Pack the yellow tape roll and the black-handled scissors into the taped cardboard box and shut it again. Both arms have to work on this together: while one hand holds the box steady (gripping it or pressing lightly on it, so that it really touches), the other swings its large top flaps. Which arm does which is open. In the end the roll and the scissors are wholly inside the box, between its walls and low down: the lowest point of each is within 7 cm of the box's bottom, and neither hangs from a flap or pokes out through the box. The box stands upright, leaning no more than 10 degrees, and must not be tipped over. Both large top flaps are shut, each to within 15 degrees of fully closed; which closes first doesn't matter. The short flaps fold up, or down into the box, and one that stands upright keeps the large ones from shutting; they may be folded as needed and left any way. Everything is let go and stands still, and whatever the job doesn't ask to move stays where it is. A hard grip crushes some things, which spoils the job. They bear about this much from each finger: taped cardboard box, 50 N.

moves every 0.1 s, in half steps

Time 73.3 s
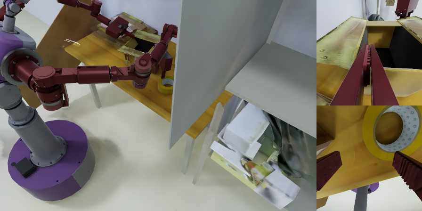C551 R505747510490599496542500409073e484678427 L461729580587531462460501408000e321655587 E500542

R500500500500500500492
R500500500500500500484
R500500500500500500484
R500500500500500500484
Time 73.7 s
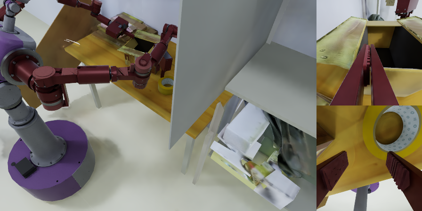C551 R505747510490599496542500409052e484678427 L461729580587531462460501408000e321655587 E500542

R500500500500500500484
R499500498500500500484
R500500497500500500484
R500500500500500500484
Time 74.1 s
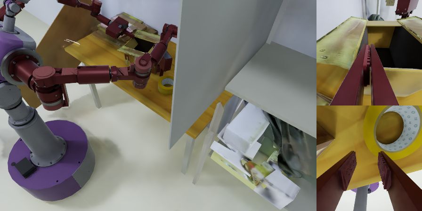C551 R505747510490599496542500409028e484678427 L461729580587531462460501408000e321655587 E500542

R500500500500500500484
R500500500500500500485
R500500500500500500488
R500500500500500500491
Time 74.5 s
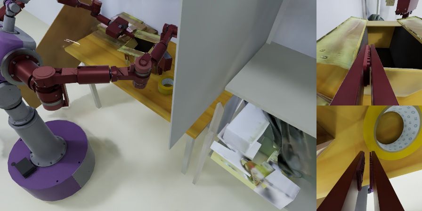C551 R505747510490599496542500409004e484678427 L461729580587531462460501408000e321655587 E500542

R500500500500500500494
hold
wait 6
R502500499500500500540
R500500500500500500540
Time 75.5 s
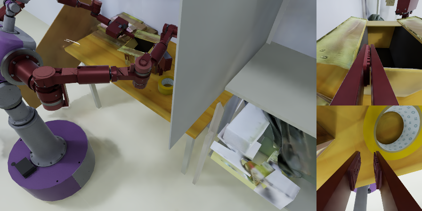C551 R505747510490599496542500409030e484678427 L461729580587531462460501408000e321655587 E500542

R500500500500500500538
R500500500500500500516
R500500500500500500505
hold
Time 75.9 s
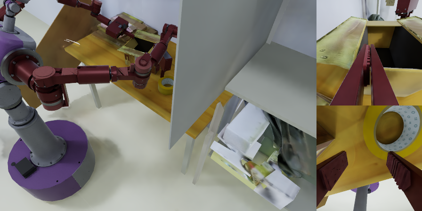C551 R505747510490599496542500409056e484678427 L461729580587531462460501408000e321655587 E500542

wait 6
R496502495501510504500e502506493
R490506488508532519500e505524472
R487504479513554534500e508542448
R495496470513568544500e507548434
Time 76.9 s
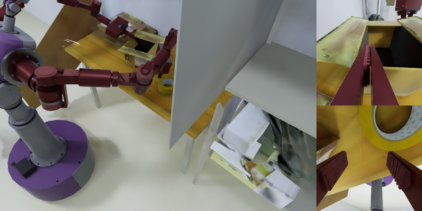C551 R502747509473596508514512402056e485683421 L460729581587531463460501408000e321655587 E500542

R507486465512570545500e504544428
R516480466508560538500e502534435
R515482477505538525500e499522456
R507492489502514509500e500508482
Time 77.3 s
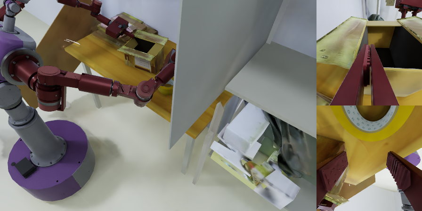C551 R505743502458587526474516405056e486689409 L461729580587531462460501408000e321655587 E500542

R502498496
hold
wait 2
R499504496501508507500e499506490
R498510489501526520500e497520471
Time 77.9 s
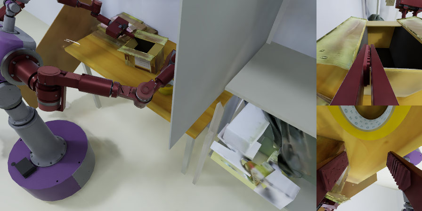C551 R504744502456585529468515406056e485691407 L461729580587531462460501408000e322655587 E500542

R502512477500544534500e495530451
R508510469501552541500e492534441
R514506467501548538500e492528441
R512504474501532526500e493516458
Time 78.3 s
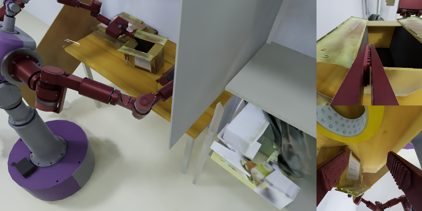C551 R506745497447572545437502422056e484696398 L460729580587531462460501408000e321655587 E500542

R507502489501512510500e497506484
hold
hold
hold
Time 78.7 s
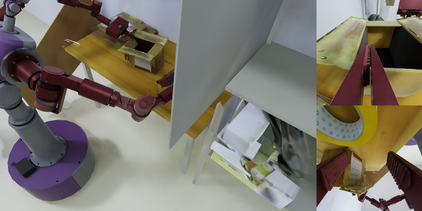C551 R507745495447570547434501425056e483698396 L461729580587531462460501408000e322655587 E500542

hold
R500536500e497512503
R499606498e490538506
R496624495e487544509
R495568497e493524504
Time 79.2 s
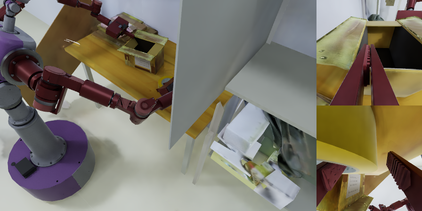C551 R506763495447570547434500425056e482703397 L461729580587531462460501408000e322655587 E500542

R497514500
hold
hold
hold
R500498500500500500492
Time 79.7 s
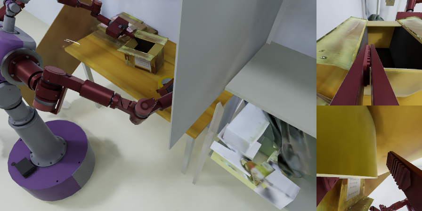C551 R506764495447570547434500425054e482704397 L461729580587531462460501408000e322655587 E500542

R500500500500500500492
R500500500500500500484
R500500500500500500484
R500500500500500500484
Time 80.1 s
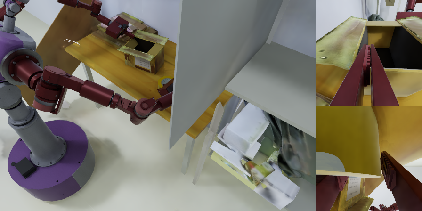C551 R506764495447570547434500425035e482704397 L461729580587531462460501408000e322655587 E500542

R500498500500500500484
R500498500500500500484
R500500500500500500492
R500500500500500500492
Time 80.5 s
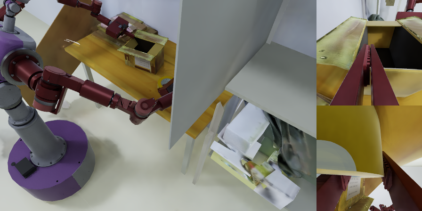C551 R506764495447570547434500425032e482704397 L461729580587531462460501408000e322655587 E500542

R500500500500500500492
hold
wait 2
R498498501498498494490e502494499
R496494501492488481490e506478498
